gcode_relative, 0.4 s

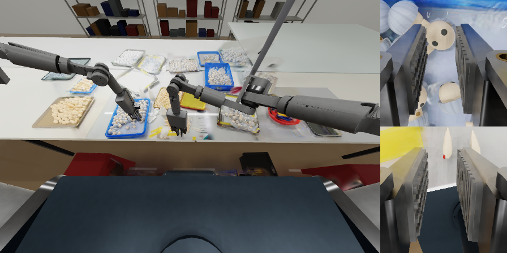R 383 60 36, -2 -1 -100, -23 -97 1, 17. L 488 333 60, 1 -6 -100, -99 -17 0, 18. Base. Head 0 57. Camera 62 2 618, 54 -1 -84, 0 -100 1

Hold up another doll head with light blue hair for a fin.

T1 G91 G1 X-1.9 Y-2.1 Z-10.2 A0.2 B0.1 C0.4 S18.6
T2 G91 G1 X0.8 Y-0.2 Z-5.7 A2.5 B0.5 C0.1 S9.3
